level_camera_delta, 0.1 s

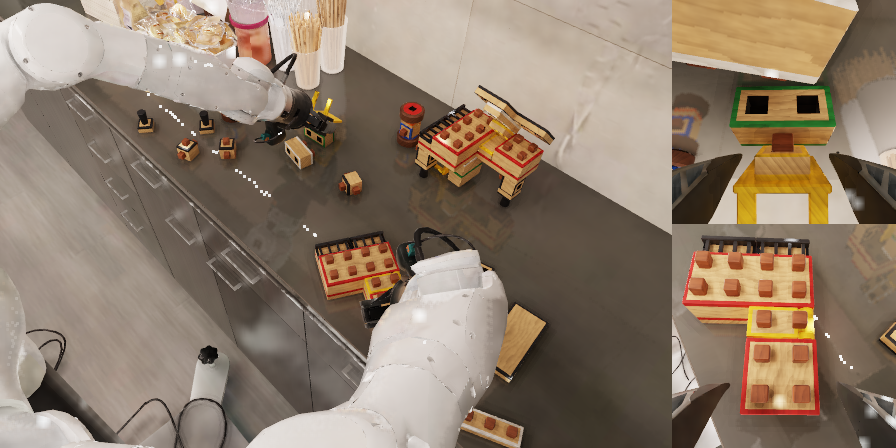R 97 727 425, -12 87 49, 97 0 25, 74. L -34 762 904, 49 70 52, -73 0 68, 63. Camera 807, 0 78 63, 100 0 0

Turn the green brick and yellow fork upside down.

R500500500500500500501 L500497500500500499501
